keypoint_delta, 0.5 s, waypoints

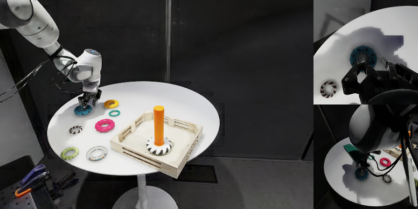R -391 511 924, -28 94 18, 56 1 83, 56. Camera 528, 0 48 88, 100 1 0

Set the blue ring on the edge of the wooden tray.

R501488499532501550468500457
